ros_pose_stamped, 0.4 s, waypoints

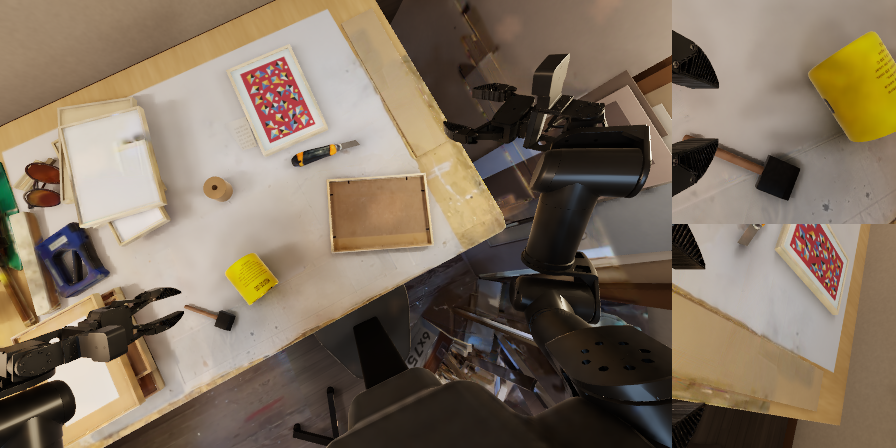R 482 -429 146, 75 32 -57, 40 -92 1, 105. L 336 405 76, -2 -42 -91, -95 29 -12, 45. Camera 286 -19 701, 10 -5 -99, -42 -91 0
right_pose: {position: {x: 0.4820, y: -0.4293, z: 0.1460}, orientation: {x: -0.868, y: -0.183, z: -0.453, w: 0.091}}
right_gripper: {position: 0.1052}
left_pose: {position: {x: 0.3361, y: 0.4046, z: 0.0761}, orientation: {x: 0.571, y: -0.793, z: 0.170, w: 0.132}}
left_gripper: {position: 0.0446}

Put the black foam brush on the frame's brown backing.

left_pose: {position: {x: 0.2973, y: 0.3957, z: 0.0534}, orientation: {x: 0.427, y: -0.893, z: 0.070, w: 0.123}}
left_gripper: {position: 0.0443}
